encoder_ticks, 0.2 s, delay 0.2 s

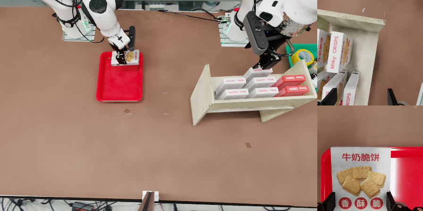R joints 8 -7 42 -149 17 149 -53, 286 -166 144, 1 14 -99, 100 0 1, 75. L joints -11 -7 -6 -100 -5 92 60, 481 348 461, -3 -8 -100, -98 -21 5, 80. Camera 866 21 1045, -32 0 -95, -2 100 1
2145,1969,2531,351,2242,3747,1442,75,1922,1968,1979,910,1995,3093,2735,80

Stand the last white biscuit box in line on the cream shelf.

2193,1900,2488,316,2402,3793,1358,75,1903,2033,1954,994,1918,3030,2568,80
